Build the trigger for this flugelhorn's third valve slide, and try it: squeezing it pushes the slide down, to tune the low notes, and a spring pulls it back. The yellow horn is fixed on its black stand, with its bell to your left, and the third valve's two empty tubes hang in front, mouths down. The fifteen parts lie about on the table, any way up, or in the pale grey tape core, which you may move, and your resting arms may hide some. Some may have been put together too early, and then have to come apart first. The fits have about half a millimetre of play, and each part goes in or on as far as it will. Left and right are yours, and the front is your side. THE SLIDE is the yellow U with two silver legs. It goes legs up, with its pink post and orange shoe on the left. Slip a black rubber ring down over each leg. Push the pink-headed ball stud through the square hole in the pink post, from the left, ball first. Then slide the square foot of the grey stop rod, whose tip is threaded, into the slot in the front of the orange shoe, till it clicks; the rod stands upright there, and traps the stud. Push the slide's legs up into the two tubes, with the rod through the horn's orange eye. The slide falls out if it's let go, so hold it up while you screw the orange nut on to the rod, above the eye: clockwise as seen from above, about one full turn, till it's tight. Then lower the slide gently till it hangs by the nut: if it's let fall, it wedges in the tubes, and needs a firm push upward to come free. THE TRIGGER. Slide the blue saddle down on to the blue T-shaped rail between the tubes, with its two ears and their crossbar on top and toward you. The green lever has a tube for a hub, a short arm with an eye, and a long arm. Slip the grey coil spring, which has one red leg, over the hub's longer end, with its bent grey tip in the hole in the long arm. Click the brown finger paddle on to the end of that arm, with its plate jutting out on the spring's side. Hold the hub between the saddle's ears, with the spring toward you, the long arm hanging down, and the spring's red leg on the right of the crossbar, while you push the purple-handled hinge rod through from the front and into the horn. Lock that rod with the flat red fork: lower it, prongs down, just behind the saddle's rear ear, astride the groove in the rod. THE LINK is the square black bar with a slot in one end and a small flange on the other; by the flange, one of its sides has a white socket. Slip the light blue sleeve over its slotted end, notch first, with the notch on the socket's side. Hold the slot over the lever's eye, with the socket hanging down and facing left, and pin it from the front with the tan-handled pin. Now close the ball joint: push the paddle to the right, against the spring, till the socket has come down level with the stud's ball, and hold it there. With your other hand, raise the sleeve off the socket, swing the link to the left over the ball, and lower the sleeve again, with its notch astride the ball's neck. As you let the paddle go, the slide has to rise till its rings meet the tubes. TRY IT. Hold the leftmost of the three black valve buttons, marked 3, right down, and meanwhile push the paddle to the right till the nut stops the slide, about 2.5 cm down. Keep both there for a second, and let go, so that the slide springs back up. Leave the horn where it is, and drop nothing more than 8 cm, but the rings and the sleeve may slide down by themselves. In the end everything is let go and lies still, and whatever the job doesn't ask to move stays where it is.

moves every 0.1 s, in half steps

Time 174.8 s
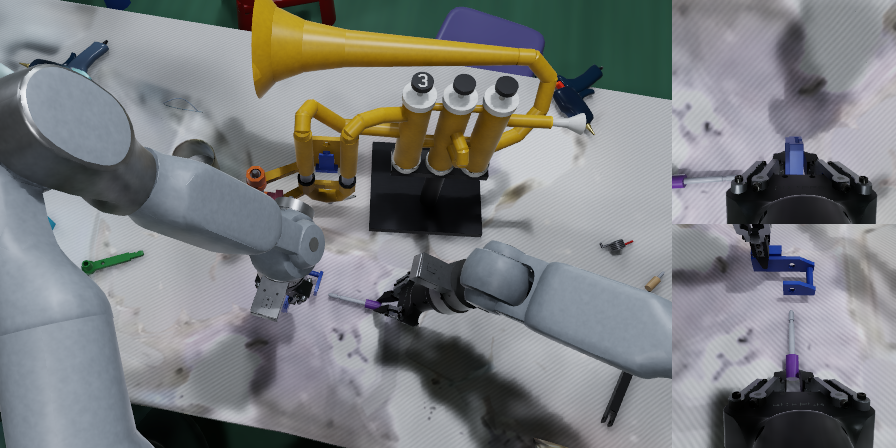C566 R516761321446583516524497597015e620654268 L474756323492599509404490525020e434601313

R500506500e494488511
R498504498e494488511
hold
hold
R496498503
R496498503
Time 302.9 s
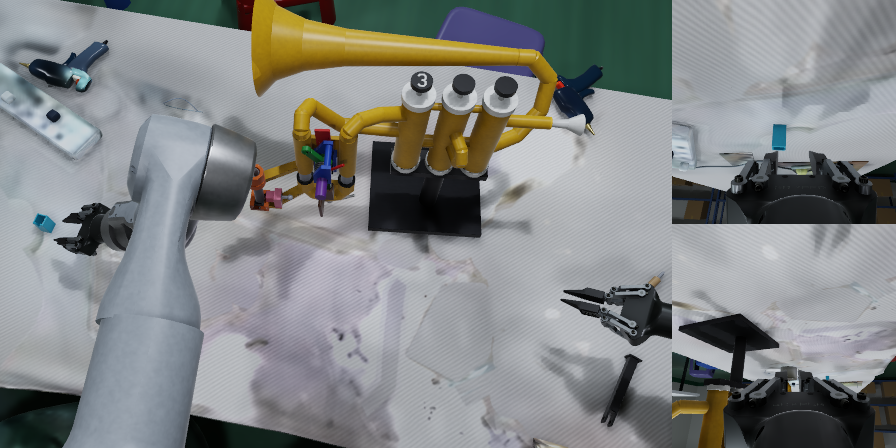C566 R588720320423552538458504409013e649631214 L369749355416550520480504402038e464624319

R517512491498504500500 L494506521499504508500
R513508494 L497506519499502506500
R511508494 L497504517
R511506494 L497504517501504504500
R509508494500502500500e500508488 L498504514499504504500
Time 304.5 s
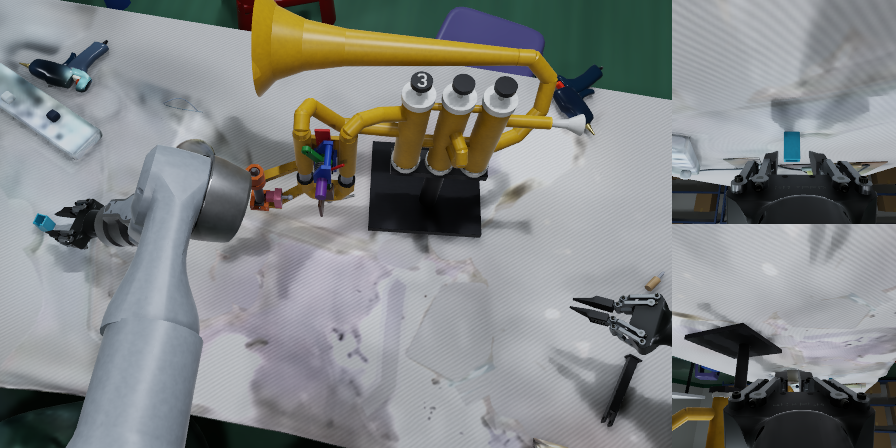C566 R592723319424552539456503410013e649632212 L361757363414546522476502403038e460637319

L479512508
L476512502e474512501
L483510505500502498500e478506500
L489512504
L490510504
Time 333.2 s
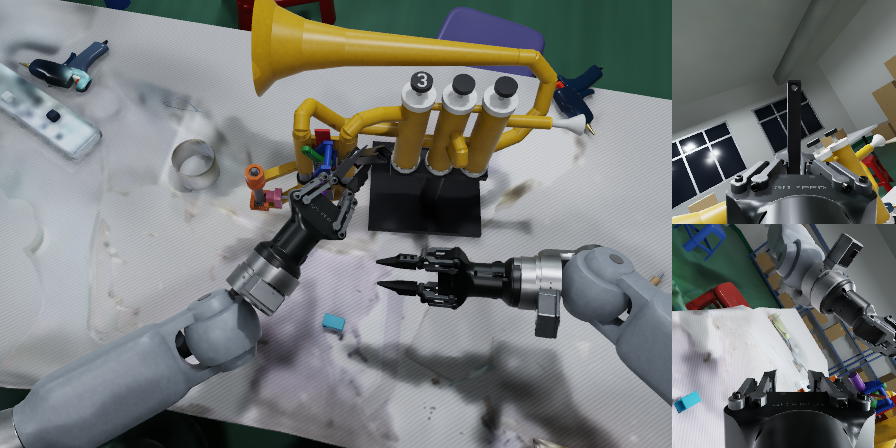C566 R512707320402515509491414550037e635661240 L513664350564481574573544448015e383674247

R470524479524478484500 L464464490
R472524478524476484500 L461466488
R474526480524476484500 L459474489
R476530480526476483500 L458478489
R482534479525474481500 L464502492
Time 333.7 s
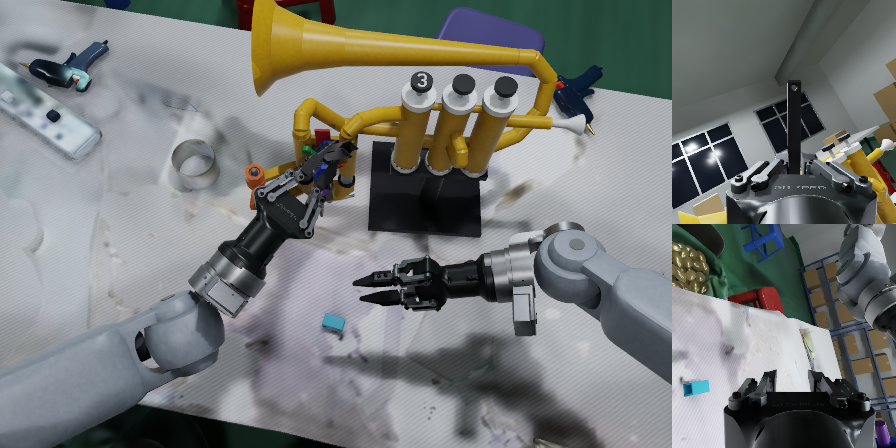C566 R506713315404529493470408524037e632654252 L502658347564480574573544448015e374659246

R480534479523476482500 L474522492
R482536481523476480500e481474540 L485524496
R483532483524476484500 L494508501
R483530485524476484500
R485532486523478482500
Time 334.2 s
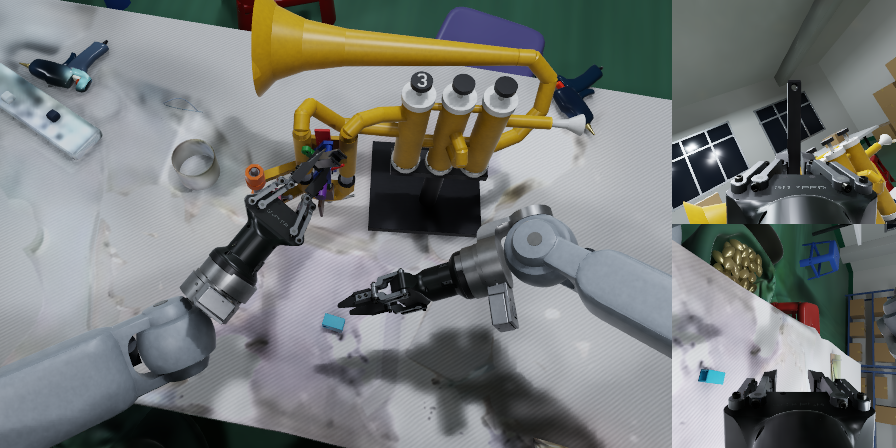C566 R502720312412545483455411499037e628647262 L500661346564481574573544448015e373656245

R485532486524476484500
R483530487524476484500e471460544
R486530490524476484500e467450546
R493530493525476481500
R493532493525476481500
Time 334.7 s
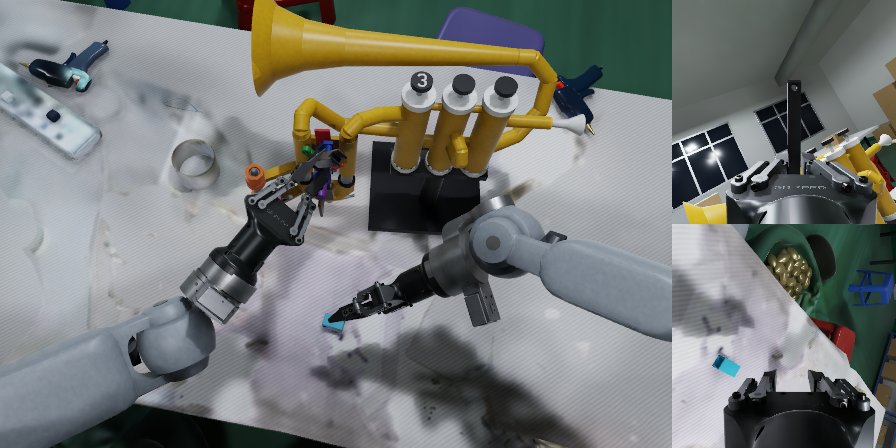C566 R499728311427564477444424466037e619639273 L500661346564480574573544448015e373656245

R491530493524476484500
R491528495524476484500e457446542
R493528497524476484500e451434545
R500530500525474479500
R500528500525476481500
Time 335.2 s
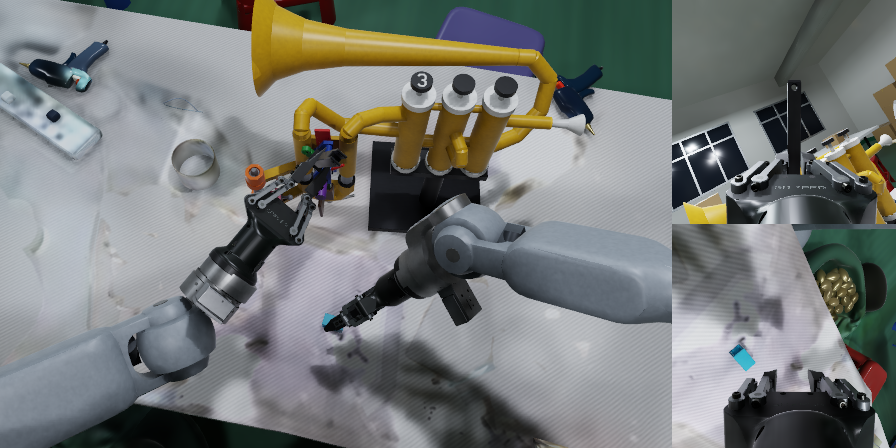C566 R497735311443579479445444438037e609629282 L500661346564480574573544448015e373656245

R496524503525476481500e449452531
R497524505523476482500e443444532
R501524508525474481500
R504522510523476482500
R502518510523476482500
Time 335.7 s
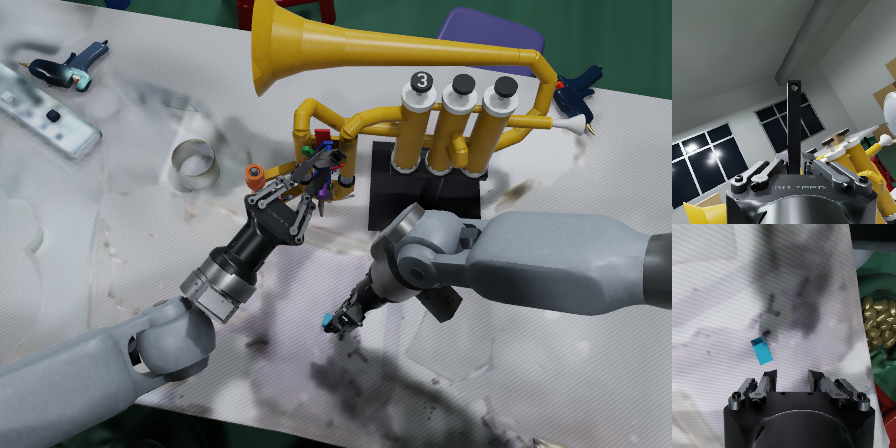C566 R496739314458590486452466419037e598621288 L500661346564480574573544448015e373656245

R502518512523476482500e449466519
R504516510521478482500e450468515
R506512511520480484500
R503508508514484489500
R506506509512488490500
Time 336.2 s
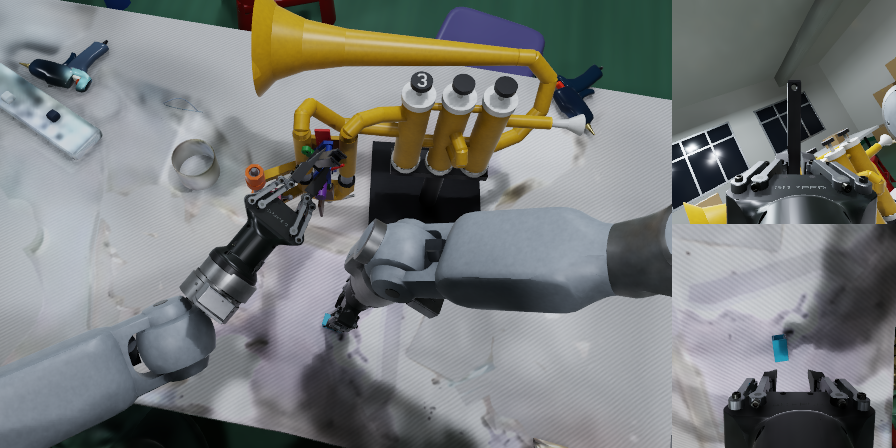C566 R496742318474596498466489407037e588615291 L500661346564480574573544448015e373656245

R508504509512488490500
R508502509512488490500
R508502509510488490500
R505502503507492495500
hold
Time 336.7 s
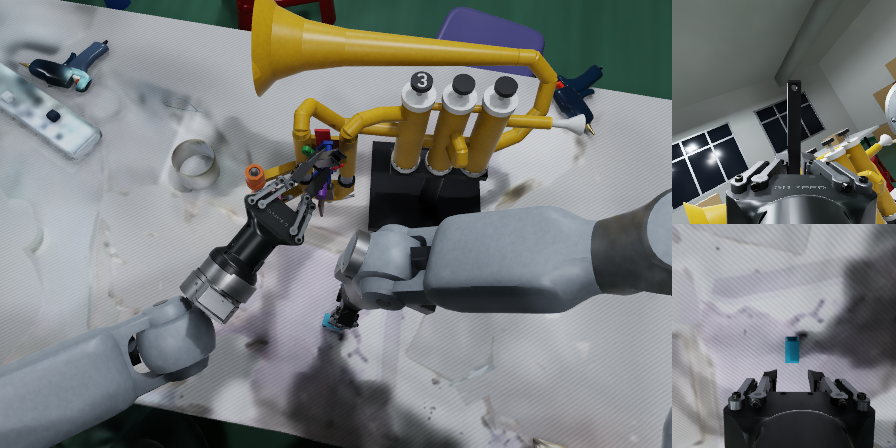C566 R497742320480598505473499404037e583612292 L500661346564480574573544448015e373656245

hold
hold
hold
R502530500
R502552500498500502500
R501558496
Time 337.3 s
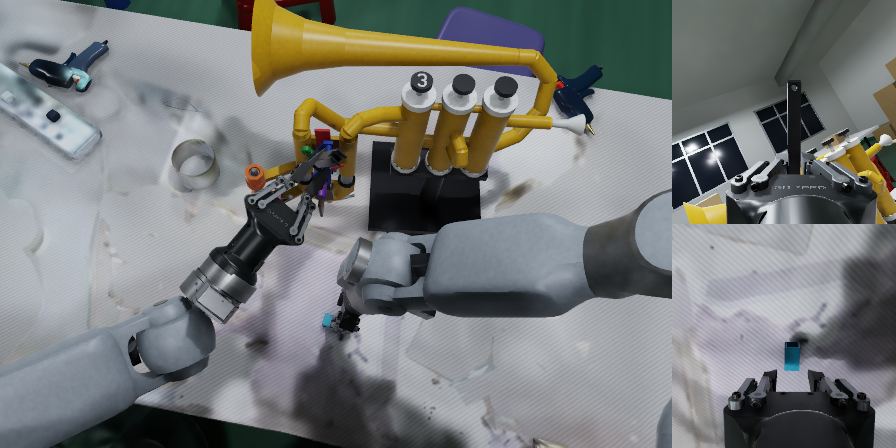C566 R497748320479598504474499403037e583616293 L500661346564480574573544448015e373656245

R500532500
R496526499e508538501
R494528501e508544501
R494528499
R495520505
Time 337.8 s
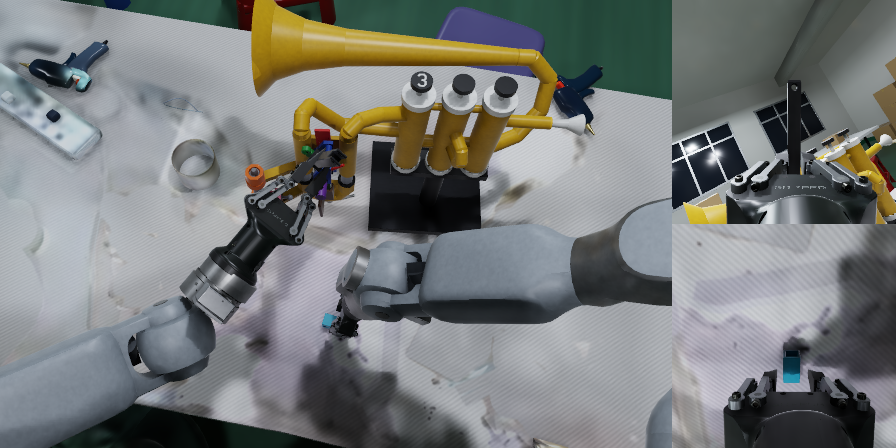C566 R496755320479598504474498404037e583624293 L500661346564480574573544448015e373656245

R494518503
R496518499
R496516501e506526499
R496516503e508528499
R496514501
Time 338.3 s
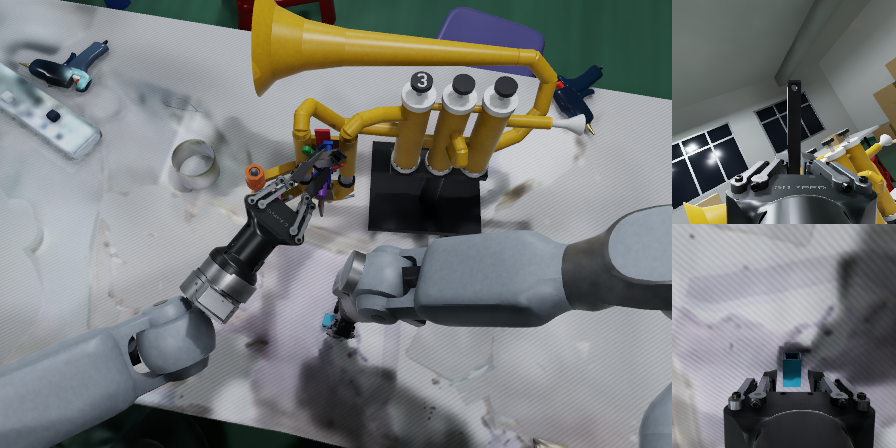C566 R495759320479598504474498403037e583629294 L500661346564480574573544448015e373656245

R498508502500500500463
R500504502500500500463
R500502500500500500475
R498502500500500500479
R498502498500500500479
R500502498500500500479
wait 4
R500476498 L504490497493504495490
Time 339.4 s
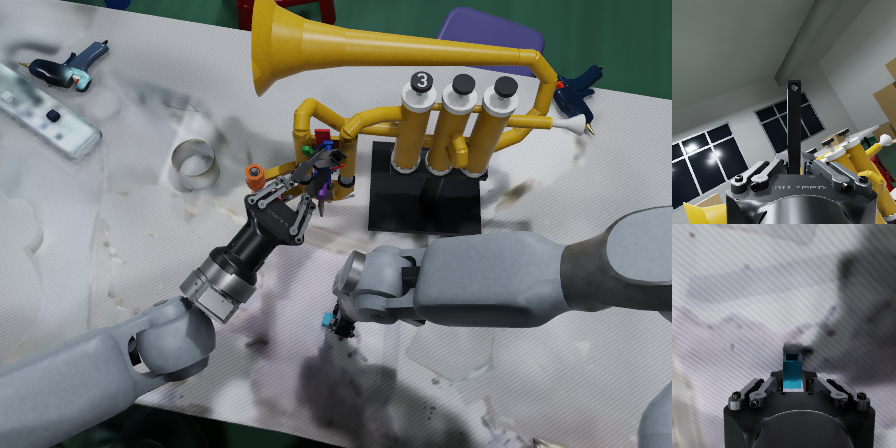C566 R495759320479598504474498403022e584629293 L500661347564481574573543448015e373655245

R500450498 L509480494484510493490
R508432511495504515490 L526482483480516489490
R518432519489510528490 L534490476475520486490
R536436530489514530490 L538502473473520484490
R533434529489512530490 L540508475475518486490
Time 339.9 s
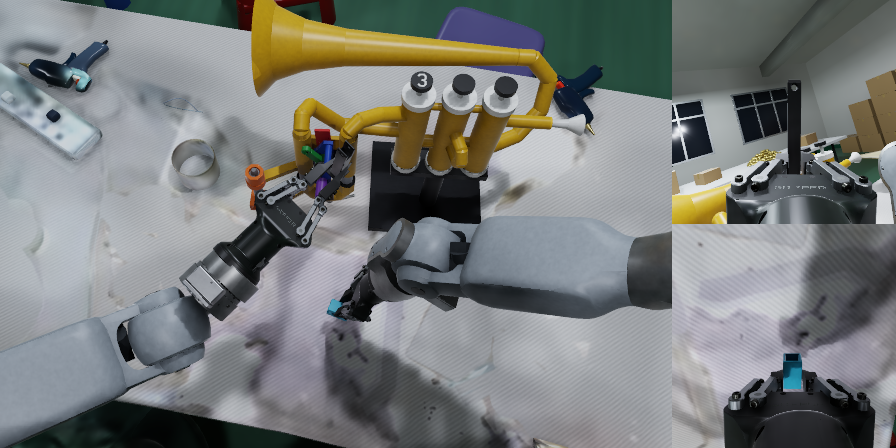C566 R499744322462592498470485406022e597623288 L506659342573488567568522430015e371650248

R523456518493506517490 L528508483484512491490
R526458524495506517490 L527512481483512493490
R524444522490508526490 L535520478476516488490
R532458531493510517490 L527516481484512491490
R529458529493510517490 L526520483482510491490
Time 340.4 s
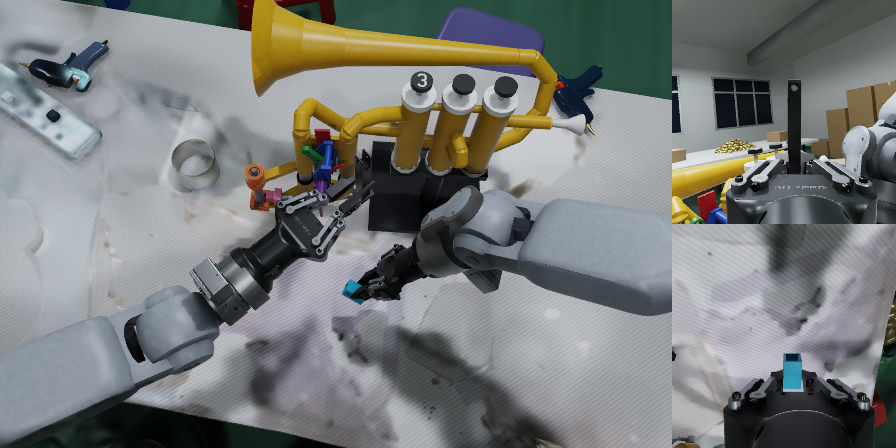C566 R505734326446584493469472409022e610620281 L513663338579492560561505421015e373654248

R526444524490508526490 L535526478476516488490
R531460529495510517490 L527520481482512491490
R529460529495510517490 L526524485483510493490
R528444523490508526490 L539530477476516488490
R531460529493508517490 L528522483482512491490
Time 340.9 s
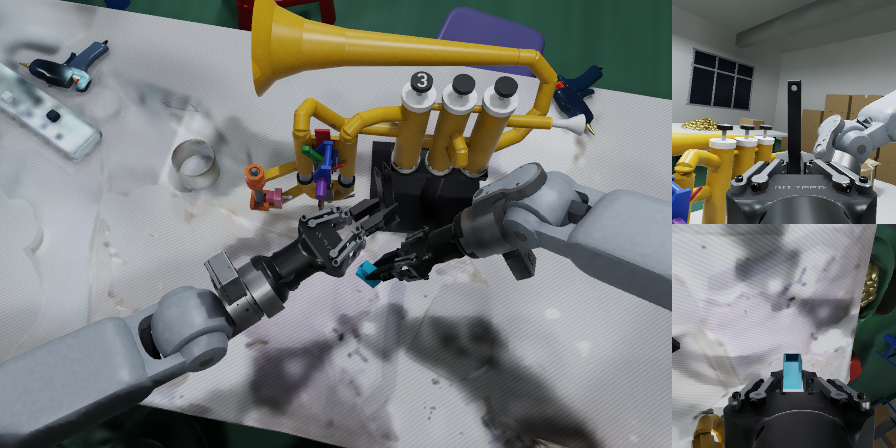C566 R510723330431571490470459414022e618621275 L521668333585495552551486415015e376661248

R531462527493510517490 L526526483482512491490
R528446523488510526490 L538532475478516488490
R531464527493508517490 L528528483482510491490
R531462527493508519490 L528528485482512491490
R530446523491510528490e524524476 L538534475476518488490
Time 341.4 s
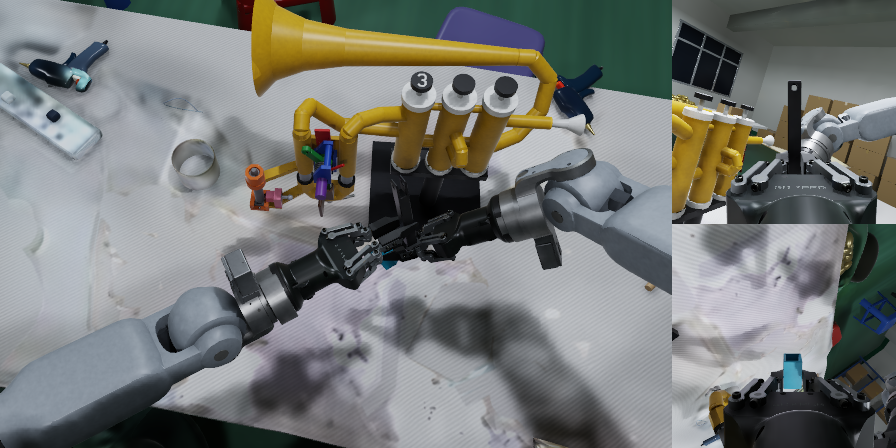C566 R517711335417555490474446420022e623624271 L529674328591495541537466414015e380670249

R533466525495510517490 L526528483483510493490
R530464523493508517490 L526530483482510491490
R530446523488508526490 L540538475475518486490
R546446533487514531490 L546550472469520487490
R546448531487514531490 L543550476471518487490
